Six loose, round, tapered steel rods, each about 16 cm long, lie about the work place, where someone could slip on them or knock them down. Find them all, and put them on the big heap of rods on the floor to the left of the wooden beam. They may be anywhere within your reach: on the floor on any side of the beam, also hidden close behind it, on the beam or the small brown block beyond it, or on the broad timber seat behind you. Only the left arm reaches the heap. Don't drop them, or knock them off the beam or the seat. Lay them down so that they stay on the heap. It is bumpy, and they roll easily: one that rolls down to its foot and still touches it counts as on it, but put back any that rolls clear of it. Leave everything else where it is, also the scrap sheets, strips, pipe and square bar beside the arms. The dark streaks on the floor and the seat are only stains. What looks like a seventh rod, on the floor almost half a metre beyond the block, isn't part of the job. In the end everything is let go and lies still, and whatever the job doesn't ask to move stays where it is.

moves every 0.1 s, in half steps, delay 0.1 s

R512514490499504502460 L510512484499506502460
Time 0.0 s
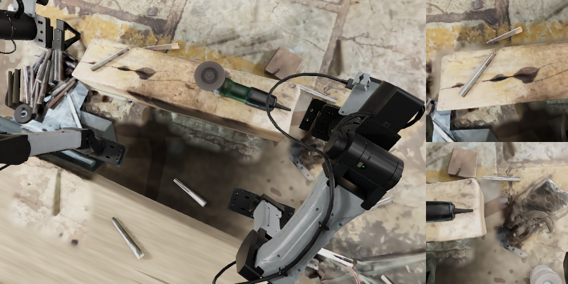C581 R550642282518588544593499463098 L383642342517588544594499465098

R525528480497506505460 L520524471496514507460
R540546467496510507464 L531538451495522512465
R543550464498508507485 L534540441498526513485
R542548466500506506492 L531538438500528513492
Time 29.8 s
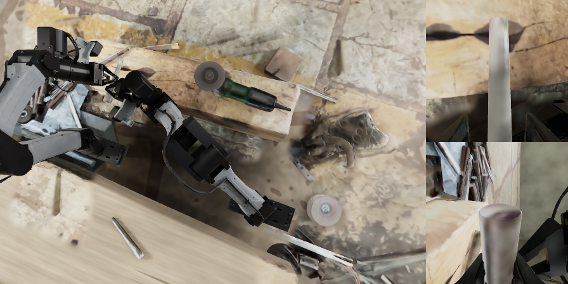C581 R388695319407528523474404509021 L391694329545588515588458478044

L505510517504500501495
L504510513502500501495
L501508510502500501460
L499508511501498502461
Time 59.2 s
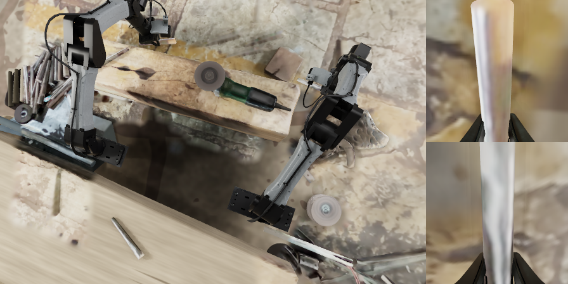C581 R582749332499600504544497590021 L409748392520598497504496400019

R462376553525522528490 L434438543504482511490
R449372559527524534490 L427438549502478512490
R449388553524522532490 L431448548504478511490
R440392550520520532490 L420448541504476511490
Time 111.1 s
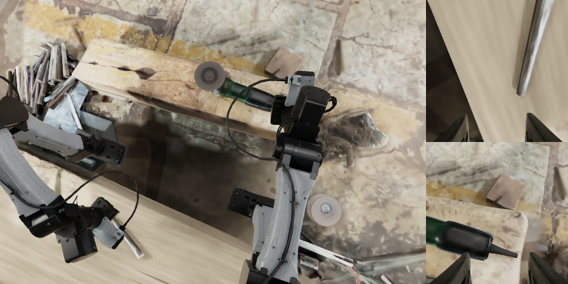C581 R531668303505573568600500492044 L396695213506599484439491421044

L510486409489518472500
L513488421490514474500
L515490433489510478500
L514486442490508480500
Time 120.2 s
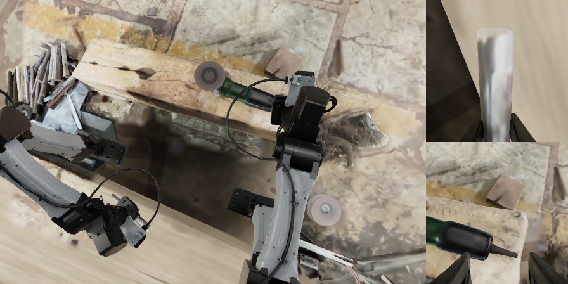C581 R531668303505573568600500492044 L413703216512598483437494422020

L511466578496500507490
L507466579496500507490
L505468578496500507490
L503468579496500507490
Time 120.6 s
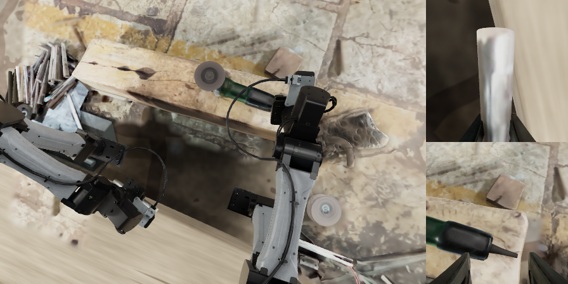C581 R531668303505573568600500492044 L417700229507599485443491418020

L501470579496498507490
L497470580497498509490
L496468576496498507490
L494466575498496507490
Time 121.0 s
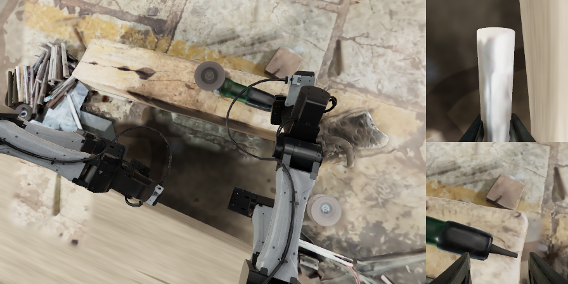C581 R531668303505573568600500492044 L420700244501599486450489414020

L494464575497496505490
L495462573497496503490
L492460576499494502490
L485462576499492504490
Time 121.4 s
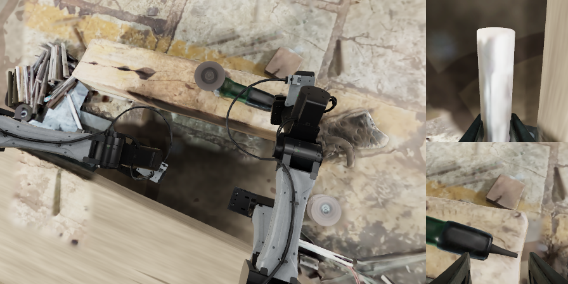C581 R531668303505573568600500492044 L420699258496599488458487410020

L480464573501492504490
L471466576504490505490
L463468576506488506490
L459470577508486506490
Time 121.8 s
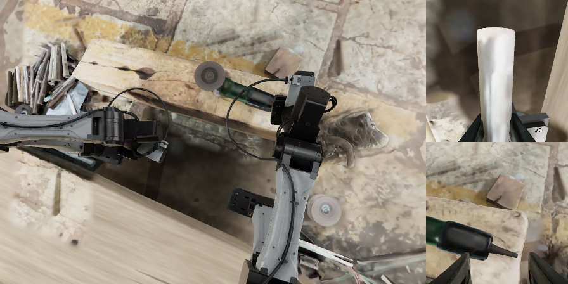C581 R531668303505573568600500492044 L418698271492599488469486406020

L449470574510486505490
L442470572512484505490
L437470567512484505490
L427476562512484507490
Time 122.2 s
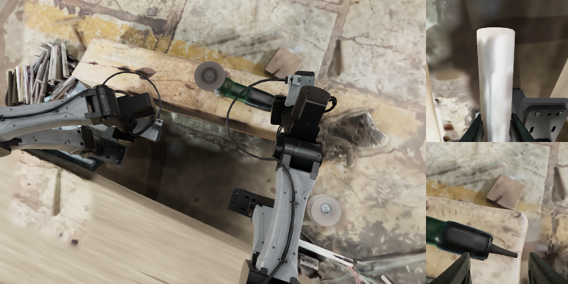C581 R531668303505573568600500492044 L412696285491599490482489402020

L419482556511482509490
L413486552512482511490
L410486546512482511490
L408486543511482509490
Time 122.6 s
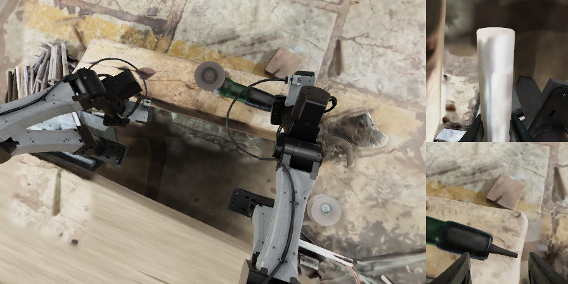C581 R531668303505573568600500492044 L403696296489599494497494400020

L408488541511484509490
L407488537511484509490
L406490535511484509490
L409492532511484507490
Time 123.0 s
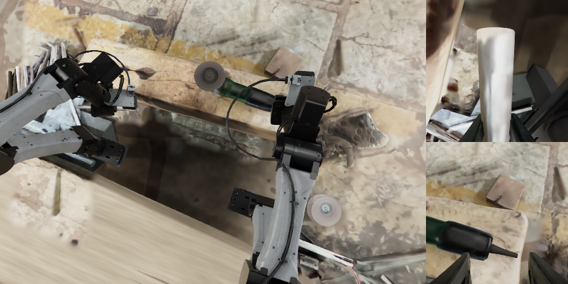C581 R531668303505573568600500492044 L391696304488599497513499401020

L409492532512486507490
L414494533514486504490
L416494534516488504490
L416494534516488504490
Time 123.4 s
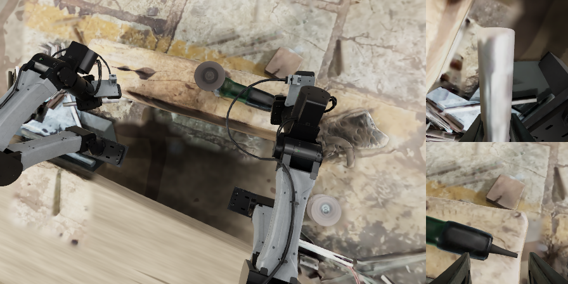C581 R531668303505573568600500492044 L377696310486599498528502404020

L416496534518488505490
L419496535518488505490
L417496536518488505490
L417496536518486505490
